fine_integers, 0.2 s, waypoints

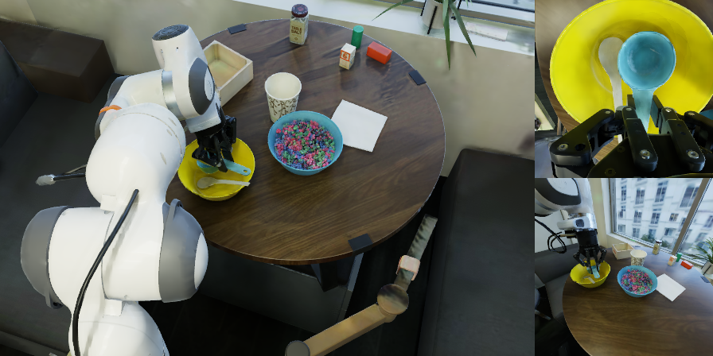R 503 99 73, -7 -28 -96, 99 -16 -3, 23. Camera -111 -260 1074, 51 21 -83, 38 -92 0
50260,9946,7265,22424,19178,-3567,2349

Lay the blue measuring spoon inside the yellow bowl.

51047,10010,6546,22312,18903,-3514,1
